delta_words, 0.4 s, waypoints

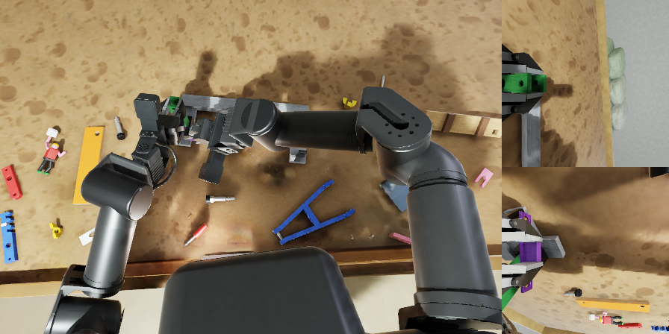R -163 775 340, -62 74 25, -75 -65 8, 30. L -203 701 398, 10 41 91, 99 1 -11, 26. Camera 848, 0 95 31, 100 0 0

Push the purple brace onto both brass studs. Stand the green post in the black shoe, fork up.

R right 0 close 14 L left 1 down 1 tipaway 0 open 13
